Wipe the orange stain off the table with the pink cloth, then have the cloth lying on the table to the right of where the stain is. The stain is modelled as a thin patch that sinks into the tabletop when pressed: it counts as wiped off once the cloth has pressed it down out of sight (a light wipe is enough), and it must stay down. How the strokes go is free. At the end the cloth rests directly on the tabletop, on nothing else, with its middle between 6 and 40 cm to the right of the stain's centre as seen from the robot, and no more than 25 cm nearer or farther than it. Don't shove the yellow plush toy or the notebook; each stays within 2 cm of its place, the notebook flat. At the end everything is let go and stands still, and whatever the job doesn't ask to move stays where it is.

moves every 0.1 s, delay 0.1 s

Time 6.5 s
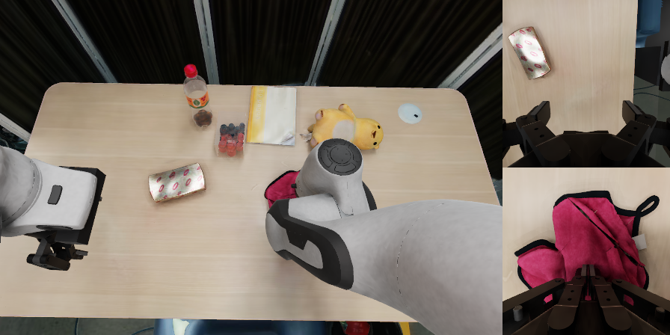C569 R537683297499600504506504400002e550536220 L434621270499600498494498400085e431534153

R527513515496503500499
R536513505496502500499
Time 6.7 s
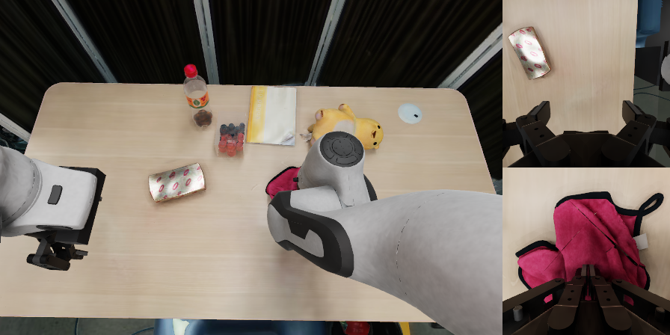C569 R541684300500600504504504400002e551537222 L434621270499600498494498400085e431534153

R541513496496502500499
R547513489495502500499
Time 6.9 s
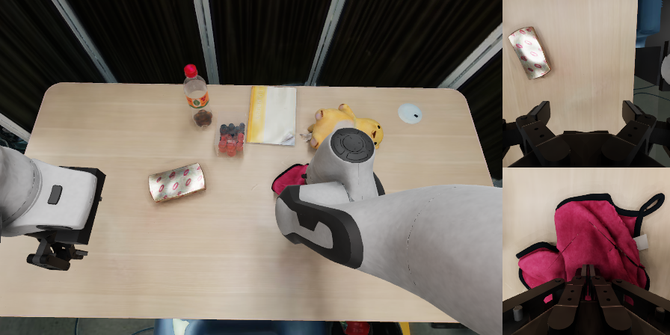C569 R546684301500600504504504400002e553537222 L434621270499600498494498400085e431534153

R537513487495501500499
R537512480496501501499
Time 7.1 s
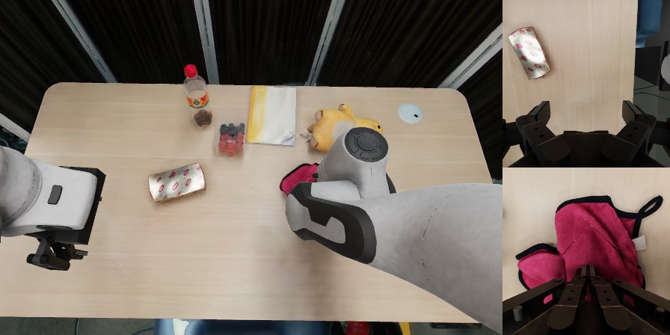C569 R551684301500600504504504400002e554537222 L434621270499600498494498400085e431534153

R538512473496501501499
R543512467496501501499
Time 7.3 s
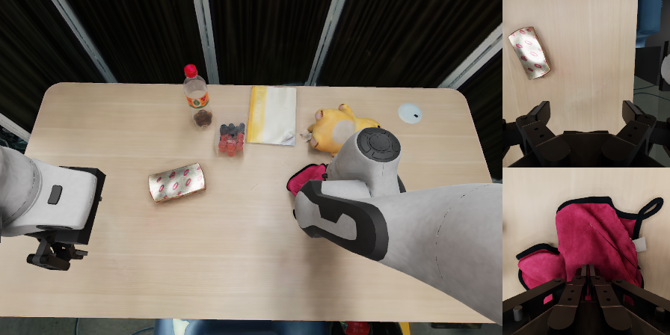C569 R556684300501600504504504400002e556537222 L434621270499600498494498400085e431534153

R536512469496502501499
R536512467496502501499
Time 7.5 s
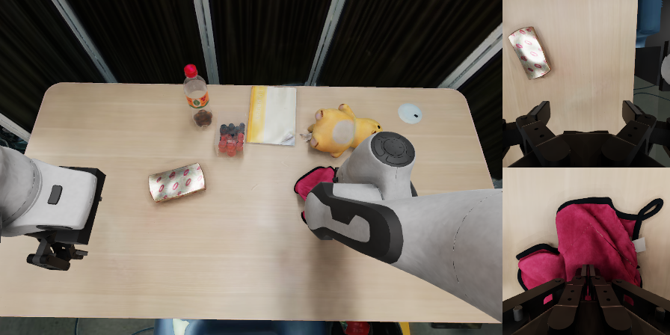C569 R562684298501600504504503400002e558537221 L434621270499600498494498400085e431534153

R536512466496502501499
R539512463497502502499
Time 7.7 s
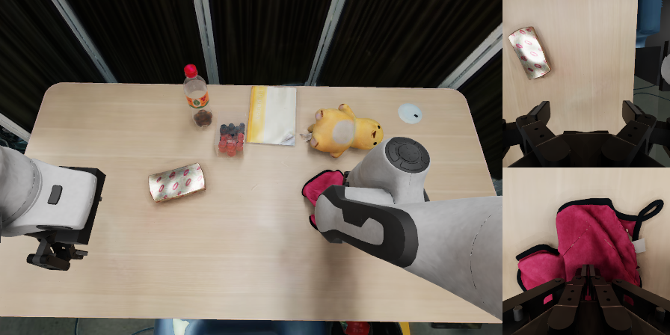C569 R568684294501600503504503400002e560536219 L434621270499600498494498400085e431534153

R532511467497502502499
R534510465497502502499
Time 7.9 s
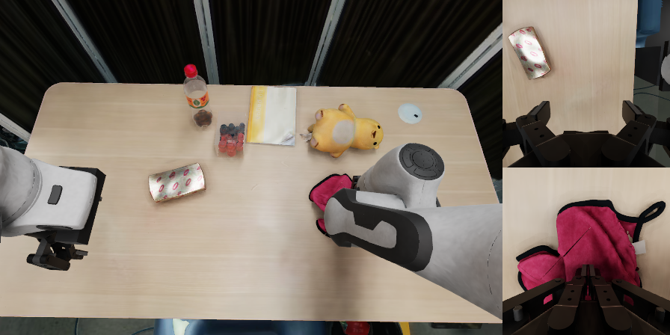C569 R574684291501600503504503400002e561535218 L434621270499600498494498400085e431534153

R535509464497501502499
R534508464497501502499
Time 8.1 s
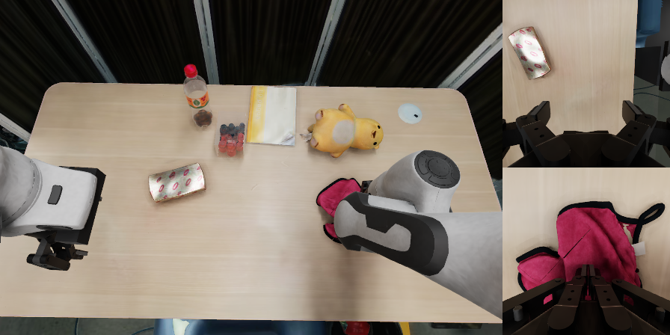C569 R579684288501600503504503400002e563535217 L434621270499600498494498400085e431534153

R534506465497502501499
R532502467497502501499
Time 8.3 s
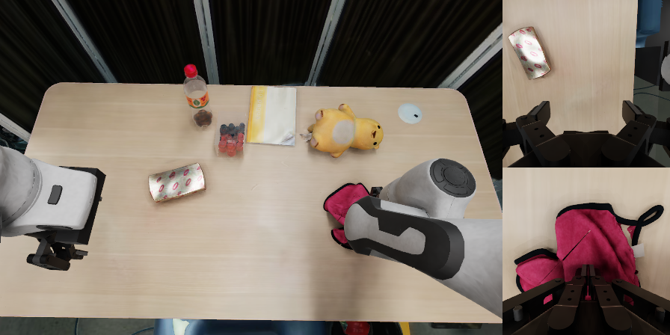C569 R583685285501600502504502400002e564534216 L434621270499600498494498400085e431534153

R521485475498502502499
R511468482
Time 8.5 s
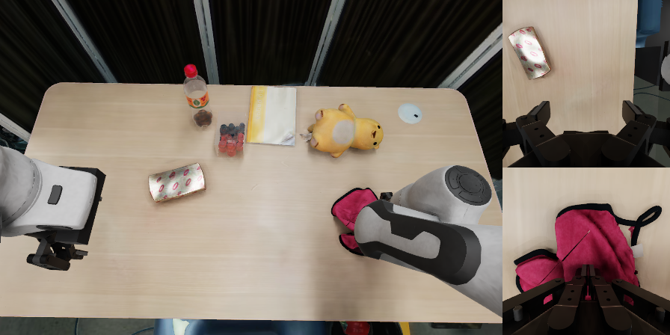C569 R588685281501600502503502400002e565534214 L434621270499600498494498400085e431534153

R502445488
R498425493
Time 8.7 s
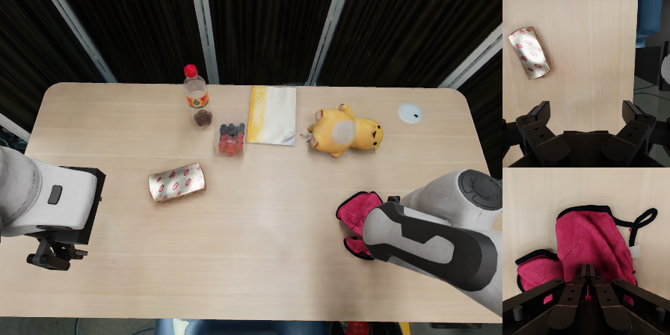C569 R591681279500600500503500400002e565532209 L434621270499600498494498400085e431534153

R497413494500500501540
R497407494500501500540
